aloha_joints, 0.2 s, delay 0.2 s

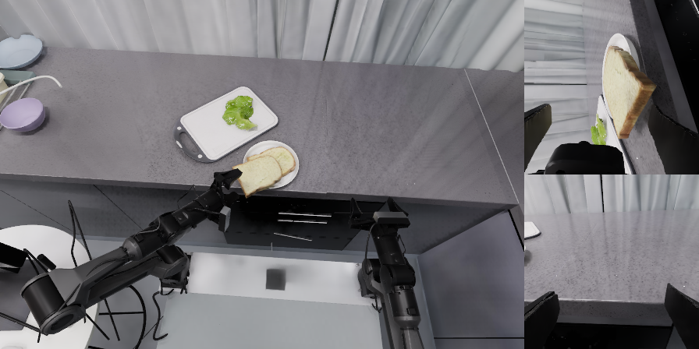R joints 6 1 1 3 13 2, 180 -269 57, 97 10 -21, 9 -100 -4, 100. L joints -42 38 -10 7 -6 80, 193 123 85, 74 -60 -30, -24 19 -95, 99. Camera -180 24 815, 49 3 -87, 7 -100 0
[-0.725, 0.666, -0.177, 0.120, -0.113, 1.392, 0.99, 0.099, 0.016, 0.025, 0.049, 0.221, 0.029, 1.00]

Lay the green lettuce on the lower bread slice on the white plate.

[-0.719, 0.813, -0.117, 0.068, -0.321, 1.448, 1.00, 0.099, 0.016, 0.025, 0.049, 0.221, 0.029, 1.00]
